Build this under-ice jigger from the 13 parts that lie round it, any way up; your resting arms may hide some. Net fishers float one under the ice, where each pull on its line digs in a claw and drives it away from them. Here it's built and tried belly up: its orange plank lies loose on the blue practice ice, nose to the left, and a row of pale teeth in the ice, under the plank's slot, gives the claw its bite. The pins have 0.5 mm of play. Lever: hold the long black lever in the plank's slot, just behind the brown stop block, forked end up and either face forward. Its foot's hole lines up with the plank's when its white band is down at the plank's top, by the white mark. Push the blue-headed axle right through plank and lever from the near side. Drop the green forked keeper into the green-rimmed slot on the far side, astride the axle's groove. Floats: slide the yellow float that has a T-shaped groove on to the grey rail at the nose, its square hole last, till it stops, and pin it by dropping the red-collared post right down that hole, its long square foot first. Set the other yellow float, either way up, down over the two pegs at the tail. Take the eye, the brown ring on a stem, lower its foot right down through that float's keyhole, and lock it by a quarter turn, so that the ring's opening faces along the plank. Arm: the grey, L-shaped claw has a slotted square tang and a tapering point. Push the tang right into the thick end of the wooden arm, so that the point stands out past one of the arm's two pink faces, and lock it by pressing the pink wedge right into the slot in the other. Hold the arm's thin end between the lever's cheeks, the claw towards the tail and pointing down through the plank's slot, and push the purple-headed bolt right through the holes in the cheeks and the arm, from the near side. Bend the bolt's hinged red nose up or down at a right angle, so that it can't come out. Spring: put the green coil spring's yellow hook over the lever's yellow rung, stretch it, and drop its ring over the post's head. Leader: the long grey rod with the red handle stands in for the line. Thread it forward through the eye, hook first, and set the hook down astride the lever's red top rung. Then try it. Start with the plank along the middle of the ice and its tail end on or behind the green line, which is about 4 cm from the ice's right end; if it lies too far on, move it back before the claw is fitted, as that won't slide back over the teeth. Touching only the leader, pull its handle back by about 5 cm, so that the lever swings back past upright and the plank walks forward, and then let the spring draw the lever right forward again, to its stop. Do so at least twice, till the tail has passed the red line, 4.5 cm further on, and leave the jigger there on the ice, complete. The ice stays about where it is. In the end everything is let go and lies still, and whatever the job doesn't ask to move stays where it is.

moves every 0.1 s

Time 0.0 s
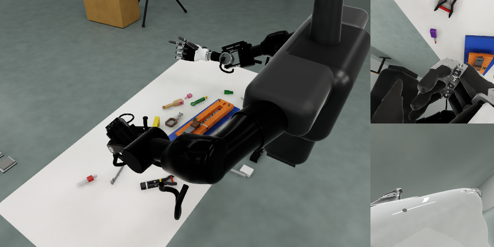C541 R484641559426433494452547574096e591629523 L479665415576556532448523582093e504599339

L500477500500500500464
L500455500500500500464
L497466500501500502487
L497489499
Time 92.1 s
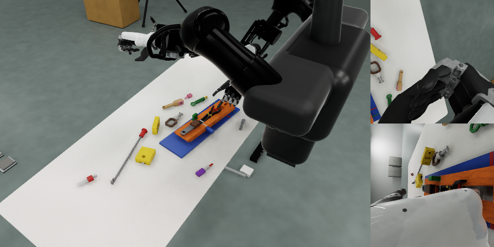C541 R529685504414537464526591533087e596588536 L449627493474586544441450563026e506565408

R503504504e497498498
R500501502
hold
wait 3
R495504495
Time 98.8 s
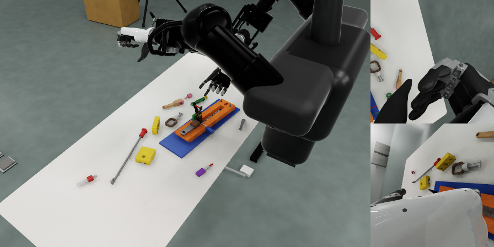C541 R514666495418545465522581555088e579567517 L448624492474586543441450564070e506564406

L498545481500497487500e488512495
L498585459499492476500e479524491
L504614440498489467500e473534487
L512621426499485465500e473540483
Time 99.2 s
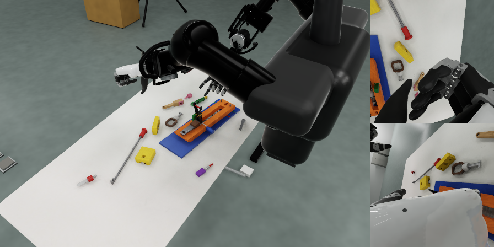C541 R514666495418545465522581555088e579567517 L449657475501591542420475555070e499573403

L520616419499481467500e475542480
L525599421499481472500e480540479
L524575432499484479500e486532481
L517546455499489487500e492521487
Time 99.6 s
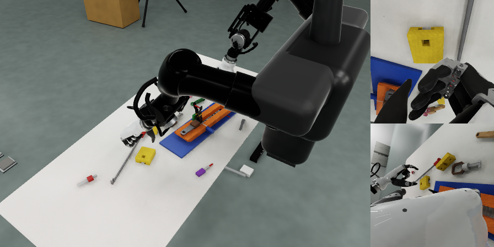C541 R514666495418545465522581555088e579567517 L458692447522586545406506534070e492586396

L507519481500495495500e497509495
L502505495
hold
L501502499
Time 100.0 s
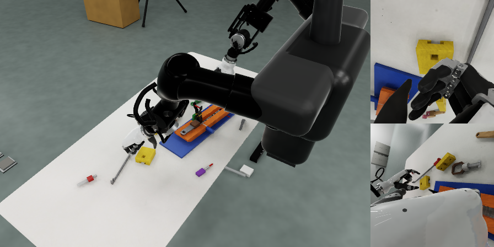C541 R514666495418545465522581555088e579567517 L459695444523586546406509532070e491588395

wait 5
L500504501
L501507502
L502508502
L502507502
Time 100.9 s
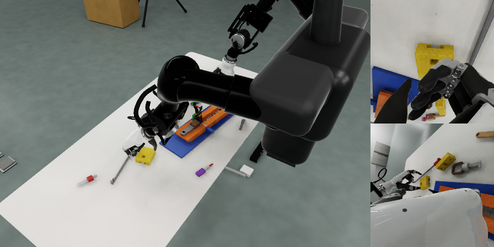C541 R514666495418545465522581555088e579567517 L459698444523586546405509531070e491590395

L501507502
L501506502
L502504502
L501503502
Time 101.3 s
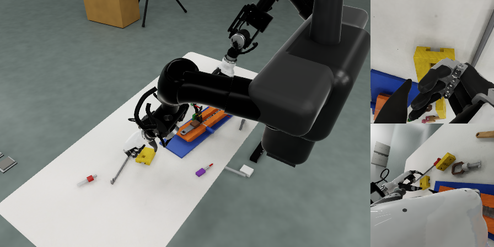C541 R514666495418545465522581555088e579567517 L459700445523586546405509531070e491592396

L501504502
L501504502
L502504502
L501504502
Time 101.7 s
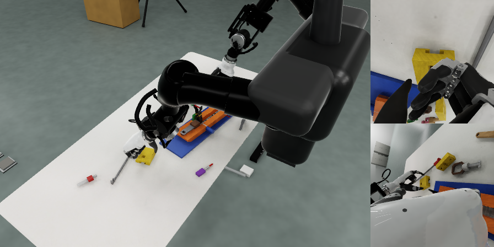C541 R514666495418545465522581555088e579567517 L459701445523586546405509531070e491594397

L501504502
L501504502
L501504502
L501504502
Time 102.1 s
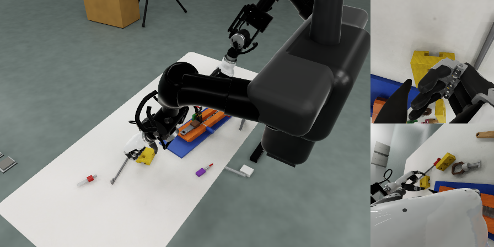C541 R514666495418545465522581555088e579567517 L459703445523586546405509531070e491596397

L502504502e499506496
L502504503e499506496
L499505498
L500503499
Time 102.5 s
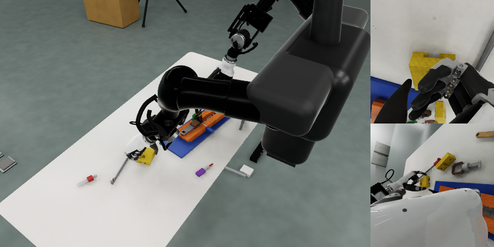C541 R514666495418545465522581555088e579567517 L459705446523586546405509531070e491597396

hold
hold
hold
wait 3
L500500500500501500460
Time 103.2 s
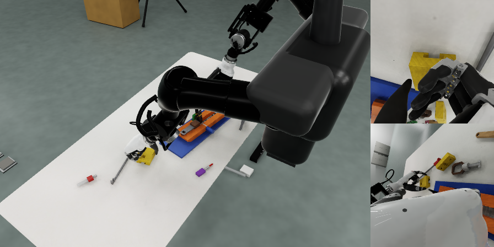C541 R514666495418545465522581555088e579567517 L460705446523586546406509532063e491598396

L500500500500501500460
L499500500500500500460
L499500499500500500460
L500500499500500500460
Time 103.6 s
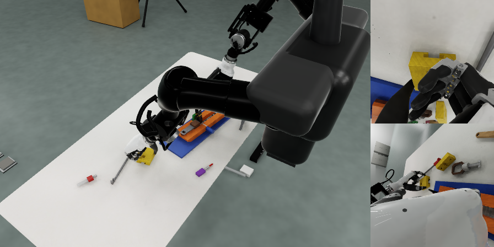C541 R514666495418545465522581555088e579567517 L460705446524586546406509532057e491597396

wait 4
L500491500
L500483500
L497474502
L497470501
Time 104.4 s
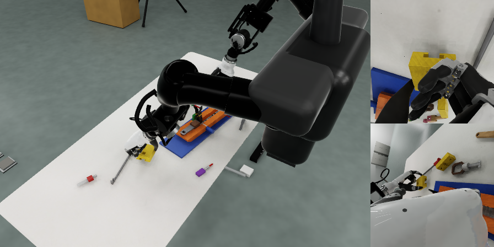C541 R514666495418545465522581555088e579567517 L460698446524586545406510532057e491592395

L497480502
L497492502
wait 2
L502500502501500499490e500501499
L509502508503501496490e498504495
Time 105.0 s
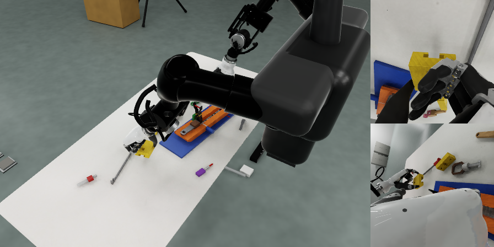C541 R514666495418545465522581555088e579567517 L461695447525585547406510533057e491589393

L517503516508502493490e496510490
L523504519511503490490e495516484
L525501522514502489490e495520479
L523496522517501488490e496524475
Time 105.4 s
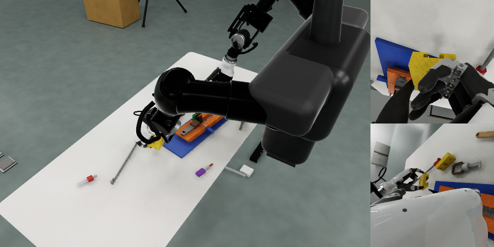C541 R514666495418545465522581555088e579567517 L471693458539570560410515540057e489596387

L519491520519501488490e497525471
L510484516520499489490e499526467
L501478510521498491490e502526464
L492474500520497494490e505523463
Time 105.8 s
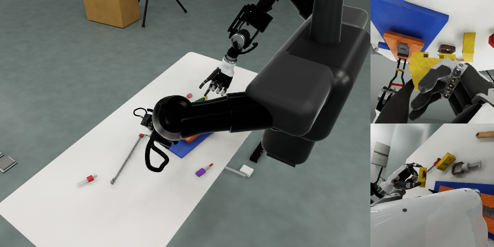C541 R514666495418545465522581555088e579567517 L475682468547541578412513546057e490605374

L483471492519496496490e508521462
L477470484518495499490e510518463
L473472476515494501490e512514465
L473473472513494502490e513510468
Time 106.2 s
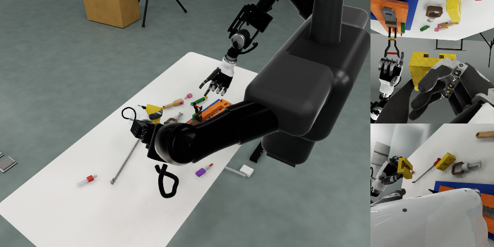C541 R514666495418545465522581555088e579567517 L466666464543518589410500543057e493612360

L474476469511495504490e513507471
L477480470508496504490e512505475
L481484473506496504490e510503480
L487490478504497503490e508501486
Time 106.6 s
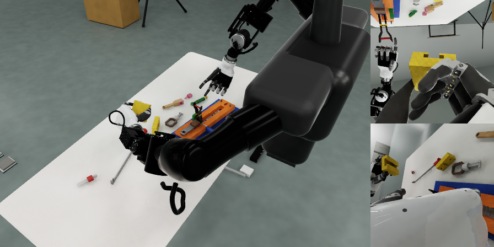C541 R514666495418545465522581555088e579567517 L457656454537509592408489538057e497614352

L493495486502498502490e505500491
L497499494e502500496
hold
hold
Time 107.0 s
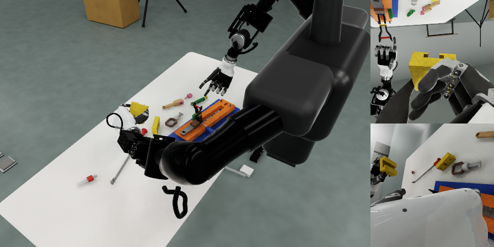C541 R514666496418545466522581555088e579567517 L456655451536508593408488537057e498614350

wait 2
R500500499e500500500
R501501498500498500500e500502502
R501503497500496500500e501504504
R501504496500495501500e502507506
R500505496501494502500e502509508
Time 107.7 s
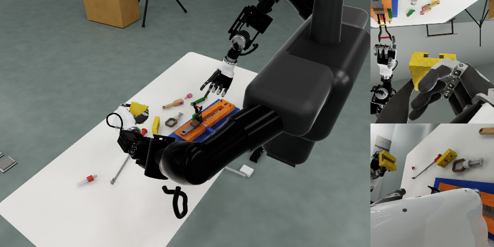C541 R514668494420545461518580557088e579569519 L456655451536508593408488537057e499614350

R501506495501493503500e503511510
R501506494501492504500e504513512
R501507494501491504500e505515513
R501507494502490505500e506517513
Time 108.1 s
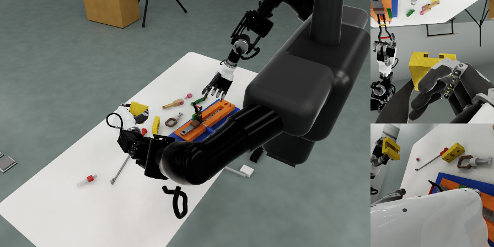C541 R515671491423542451505579561088e581575523 L456655451536508593408488537057e499614350

R501507495502490505500e508518514
R500506495502490506500e509519514
R499505496503490508500e510520514
R499504497503490509500e512521514
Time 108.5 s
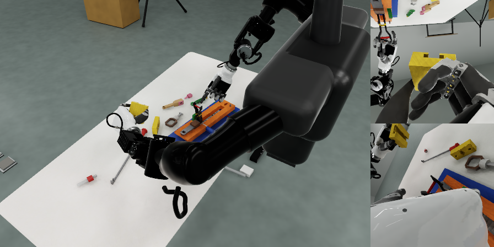C541 R514673489428536441486576564088e585583528 L456655451536508593408488537057e499614350

R499503498503491509500e513522513
R499502499504491510500e514522512
R498501500505491511500e515522511
R498500502506492511500e517522511
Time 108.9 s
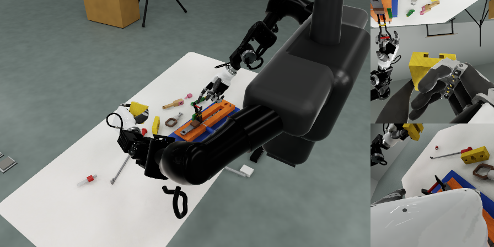C541 R514673488432530433465567566088e590591533 L456655451536508593408488537057e499614350

R499498504506493511500e518521510
R500498506506494511500e519519509
R500498508507495511500e519519507
R501497508508495512500e520518506
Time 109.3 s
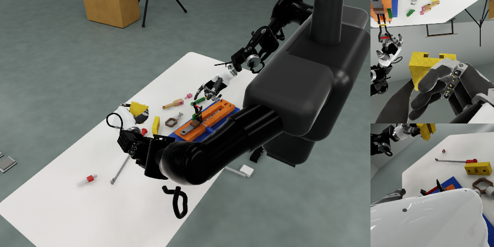C541 R513672490435526429447552567088e598599537 L456655451536508593408488537057e499614350

R502496508508495511500e520516505
R503496509508496510500e520515504
R503496510508497510500e519513503
R504497510508497509500e518512503
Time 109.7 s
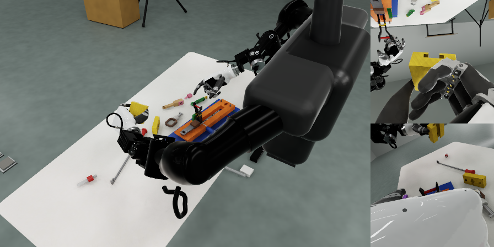C541 R514670493436525428436534569088e605605538 L456655451536508593408488537057e499614350

R504496510508497509500e518510502
R504496510508497508500e517509501
R505497509508498507500e515508501
R505498507507499505500e513506500
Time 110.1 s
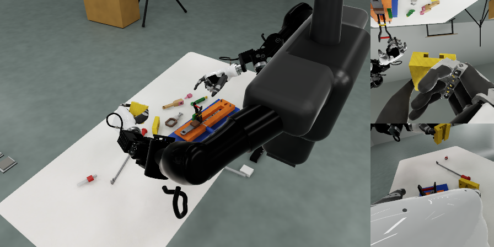C541 R516668496436526428430518569088e611609539 L456655451536508593408488537057e499614350

R504498506506499504500e511505500
R503498506504499504500e509503500
R503499505503499503500e507502500
R501499504e504501500
